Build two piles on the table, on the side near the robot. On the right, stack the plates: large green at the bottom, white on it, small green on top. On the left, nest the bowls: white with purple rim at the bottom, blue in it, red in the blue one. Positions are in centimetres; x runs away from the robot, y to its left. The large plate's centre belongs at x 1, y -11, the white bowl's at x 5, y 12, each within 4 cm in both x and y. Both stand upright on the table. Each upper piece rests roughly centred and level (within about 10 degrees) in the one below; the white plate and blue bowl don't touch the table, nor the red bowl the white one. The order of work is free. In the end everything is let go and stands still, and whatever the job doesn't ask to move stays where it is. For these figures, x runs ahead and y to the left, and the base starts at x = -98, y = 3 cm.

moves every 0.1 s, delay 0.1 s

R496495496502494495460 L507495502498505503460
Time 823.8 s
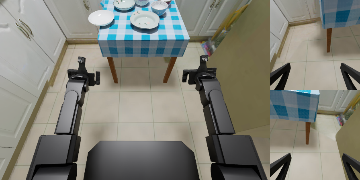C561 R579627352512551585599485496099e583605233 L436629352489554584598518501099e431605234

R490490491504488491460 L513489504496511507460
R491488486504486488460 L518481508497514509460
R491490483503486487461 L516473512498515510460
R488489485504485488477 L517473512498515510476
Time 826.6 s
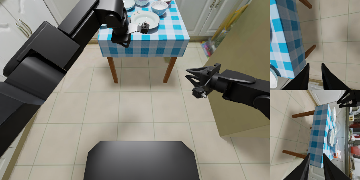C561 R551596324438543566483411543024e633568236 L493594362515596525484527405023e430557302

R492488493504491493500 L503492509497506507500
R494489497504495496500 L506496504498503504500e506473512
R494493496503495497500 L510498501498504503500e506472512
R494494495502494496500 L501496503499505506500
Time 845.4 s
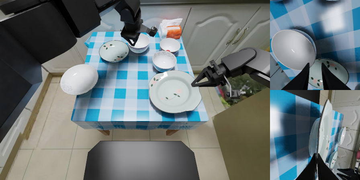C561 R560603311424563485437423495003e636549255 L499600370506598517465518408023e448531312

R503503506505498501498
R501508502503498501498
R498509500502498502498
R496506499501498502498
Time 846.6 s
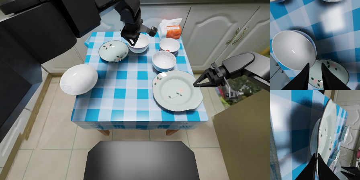C561 R562609314423562487439422490004e635551256 L499600370506598517465518408023e448531312

R498508494
R498508494
R498508494
R498508494
R498508494
R498508494
R498507494
R498508494 L500509502
R498508494 L501518505
R498508494 L499524505
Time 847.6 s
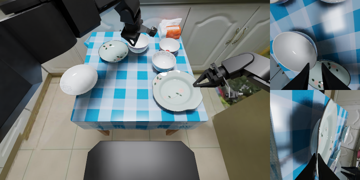C561 R562609314423562487439422490004e635551256 L498603371507598518465519408023e449531312

R498507494 L503526502
R499508494 L503524500
R498508494 L501524499
R499508494 L500521497
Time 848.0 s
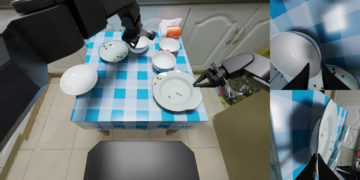C561 R561609314423562487439422490004e635551256 L499609374507598518465520408023e454531312

R498508494 L500516496
R499507494 L501512496
R498507494 L501510496
R499507494500499499519 L502509495498500500476
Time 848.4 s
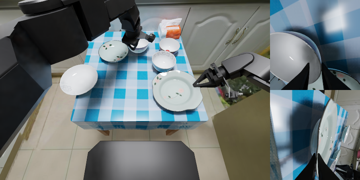C561 R561609314423562487439422490004e635552256 L499611374506598518466519408023e456532312

R499507494500499499519 L502508495498500500476
R497504494499499500514 L501508496499500501489
R496495500 L502507496
R496493503 L502507495
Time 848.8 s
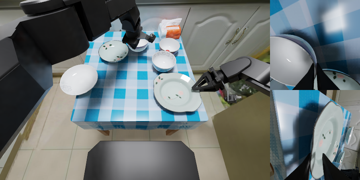C561 R562613312424564486437423492022e635552255 L499611374506598518466519408004e457532312

R497494503 L501506496
R497495502 L501507496
R498495502 L501506496
R498495502 L501506496
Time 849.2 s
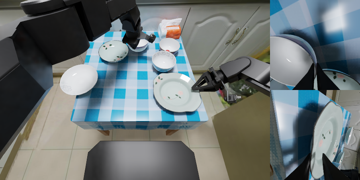C561 R562613311424563486437423492022e635552255 L499611374506598518466519408004e457532312

R506490504 L500498495
R514486505 L500490495499501500496
R515481513501504495500 L500477490499504498496
R515479520501509489500 L497464489500505497496
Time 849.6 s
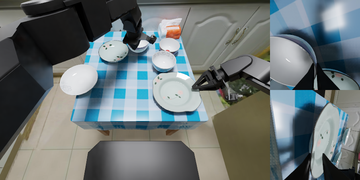C561 R563610313425564485436423493022e635551256 L499610370503599515463515408004e455532312

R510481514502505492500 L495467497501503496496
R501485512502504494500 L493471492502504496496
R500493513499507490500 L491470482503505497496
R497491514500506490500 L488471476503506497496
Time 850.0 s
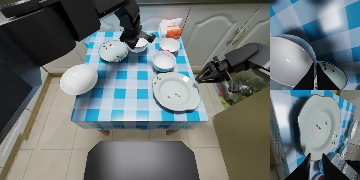C561 R565604319433574493426433500022e635547258 L496601365505599515459516410004e443533311

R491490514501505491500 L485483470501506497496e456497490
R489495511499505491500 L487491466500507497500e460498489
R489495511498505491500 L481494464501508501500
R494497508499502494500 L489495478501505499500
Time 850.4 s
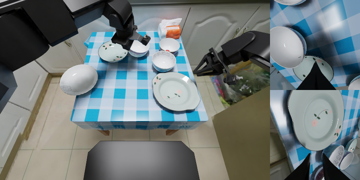C561 R562600325442582499419443508022e633546263 L490597353507598516453517413000e429533308

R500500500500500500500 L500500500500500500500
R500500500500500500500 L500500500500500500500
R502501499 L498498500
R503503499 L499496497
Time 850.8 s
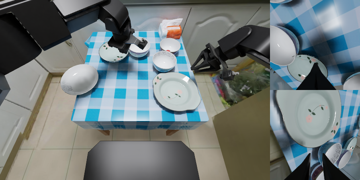C561 R560598327442581499419442506022e632546265 L490598351508599515453517414000e426534306

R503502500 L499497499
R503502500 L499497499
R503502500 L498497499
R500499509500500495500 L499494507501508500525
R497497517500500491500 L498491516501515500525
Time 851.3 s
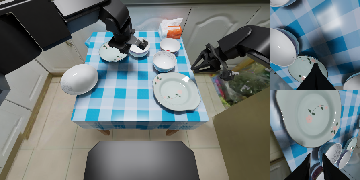C561 R560599327445583499417445506022e631545268 L488600351507599515446516417005e427533307

R490491528501499488500 L501485524500514498519
R490492533500499485500 L509481525500514496500e519468511
R494495525500499490500 L509481518501508497500e514462509
R495496525500499490500 L497482521504510503500
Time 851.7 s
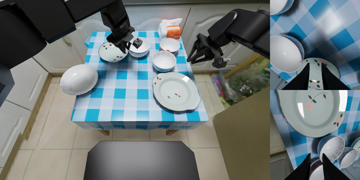C561 R554593338458591500409458502022e623541280 L489596358512598513432517429023e431528309

R499500525499500487500 L500490518501513500500
R495498525500501489500 L497493515502510503500
R494498521501500491500e480478524 L500490519503511503500
R499504517499501491500e482478520 L500492520502512501500
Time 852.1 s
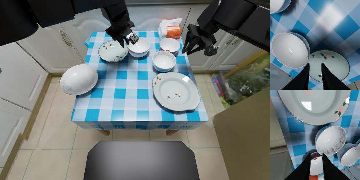C561 R552593346472596500404472500022e615536289 L490596362516598509420518443023e437517311

R503503516499501492500 L497492519502509502500
R501507511500501495500 L498496514502505501500
R503513504499502497500 L500499511
R503514501 L501501508502501501500
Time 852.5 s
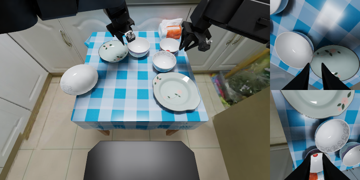C561 R551593350478598500402478500022e611531294 L489597367516598508415518451023e441514312

R503511500e497495503 L502499506
R504512498e498495503 L502501504
R506511500499500497500 L502503504
R504507504 L502506503
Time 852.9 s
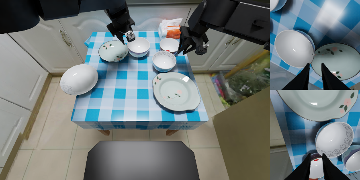C561 R551597349478598499402478500022e610531295 L490597368516598510414519452023e442514312

R503508502 L502507502
R503508500 L501504502
R504507499 L501500503
R504507499 L501498504
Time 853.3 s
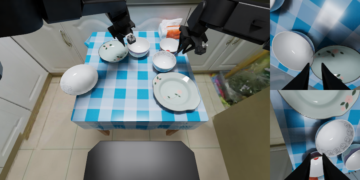C561 R550597350479598500402479500022e609531295 L490600367516598509414518452023e443515312

R504507499 L501498503
R504507499 L501498503
R504507499 L501498502
R503505499 L501498503
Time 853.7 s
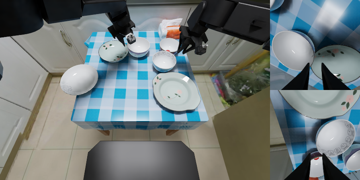C561 R551597350479598500402479501022e609531295 L490600368516598509414518452023e443515312

R502504499 L500498502
R501504499 L500498501
R500504498
R500503498
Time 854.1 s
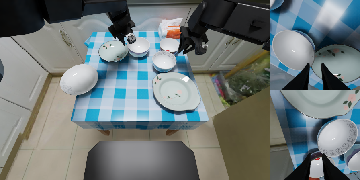C561 R551598351480598499402480501022e609531295 L490600368516598510414518452023e444515312

hold
hold
hold
L503508501
L505517503
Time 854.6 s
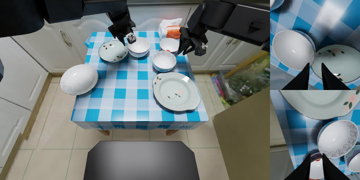C561 R551599350480598499402480501022e609532295 L490599369516598510414519452023e445517312

L505525503
L504530500
L501525500
L500519501
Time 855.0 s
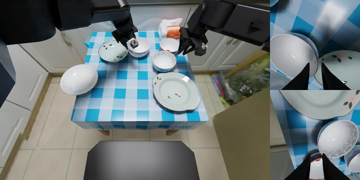C561 R551599350480598499402480501022e609532295 L493608370516598510414519452023e449521313

L499512501
L499510500
L500507500
L500505499
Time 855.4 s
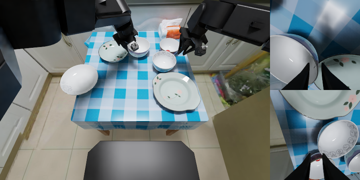C561 R551599350480598499402480501022e609532295 L493611370516598510414519452023e450523313

L500504499499500500476
L499504498499500500476
L499504499500500501489
L500503499
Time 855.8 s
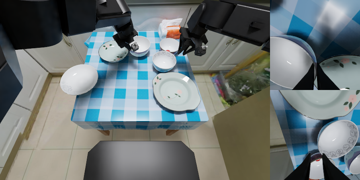C561 R551599350480598499402480501022e609532295 L493612370516598509414518452004e451523313

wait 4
L500492500
L500484499
L497471494500504500496
L496458491501507498496
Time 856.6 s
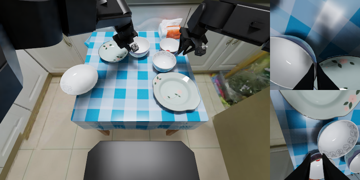C561 R551599350480598499402480501022e609532295 L494610368514599508413516453004e448521313

L487460484501507498496
L479471476501506498496
L481483468499506498496
L486489465498507497496
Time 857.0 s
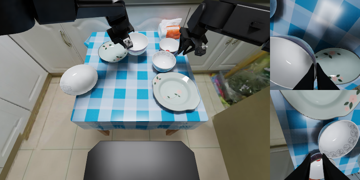C561 R551599350480598499402480501022e609532295 L486601360513599507409515461004e437514311

L489489467500507497496
L486491467501507497496
L485494466500507497496
L484497466500506498496
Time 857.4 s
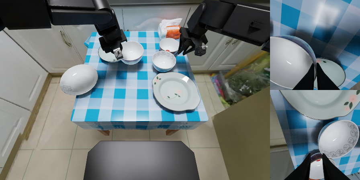C561 R551599350480598499402480501022e609532295 L480602347515599506406516469004e424514307

L484500466500506498496
L482504464499507498496
L481507465499507499496
L483507471499505500496e476506487
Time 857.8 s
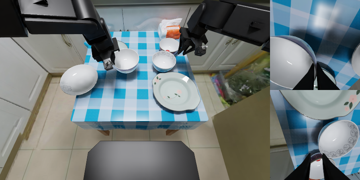C561 R551599350480598499402480501022e609532295 L474603336517598506404518477004e414514302

L488507475499504499496e480507489
L492505477498503498496
L492502482499503498496
L492503487
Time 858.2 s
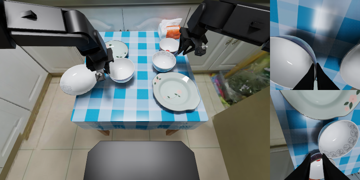C561 R551599350480598499402480501022e609532295 L471606329517598504403518482004e409516300

L491504488500501500496
L493505489
L496502491
L496502494
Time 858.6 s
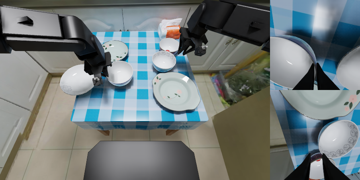C561 R551599350480598499402480501022e609532295 L469608326517599504403517483004e407517299

L496504496
L496506496499501499496
L495507496
L495503498
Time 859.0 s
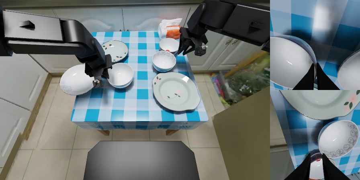C561 R551599350480598499402480501022e609532295 L470610325518598503403518486004e407518299

L495500500
L495498501
L495498501
L496498501
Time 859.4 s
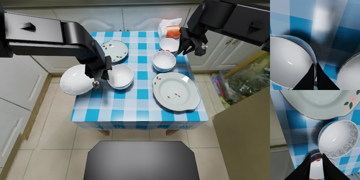C561 R551599350480598499402480501022e609532295 L469611325518598503403518485004e407518298

L497498501
hold
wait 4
R497508500
R494515500
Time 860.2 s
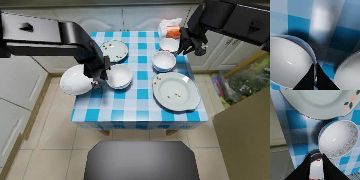C561 R551599350480598500402480501022e609533296 L468611325518598503403518484004e406518298

R492522498
R491523498
R493519500
R495516500
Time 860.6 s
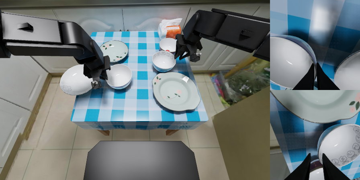C561 R549607350479598499402479501022e607536296 L468611325518598503403518484004e406518298

R496511501
R497508501
R498504501
R498502501
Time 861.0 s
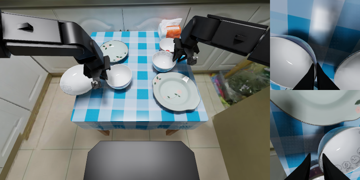C561 R549610350479598499402479501022e606538296 L468611325518598503403518484004e406518298

R498501500500500500478 L500500500500500500516
R498501500500500500478 L500500500500500500516
R498501500500500500492 L500500500500500500513
R498501500
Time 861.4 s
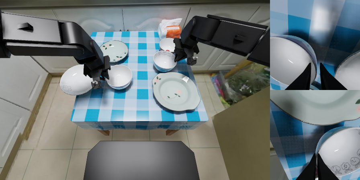C561 R549610350479598499402479501003e606539296 L468611325518598503403518484018e406518298

R498501500
R498501500
R498501500
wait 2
R498493500 L498493500
R498485500 L497485500
R493471499 L488480500502500497506
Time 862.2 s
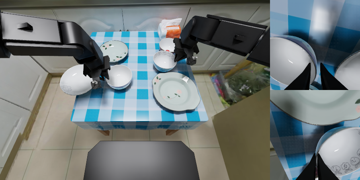C561 R549610350480598499402480503003e606538297 L467609325517598503403518484018e404517296

R489459499 L481480499502500494506
R490462504503498501498 L482490498501500496500
R484465502504498502498 L481495498501500496500
R478469494 L479496496501501494500
